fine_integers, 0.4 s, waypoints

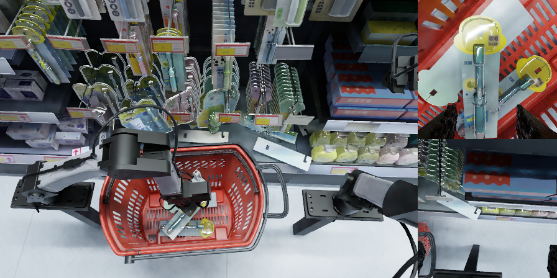R 188 -441 736, 48 0 -88, 2 -100 2, 94. L 49 39 185, 9 -13 -99, -62 -78 5, 49. Camera -206 -25 1222, 45 0 -90, 3 -100 2
18838,-44086,73621,30332,402,7804,9400,4937,3882,18462,28717,-9912,2002,4927

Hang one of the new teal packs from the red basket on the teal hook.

18825,-44079,73624,30335,398,7804,9400,4809,4692,9021,29298,-10294,1461,4976
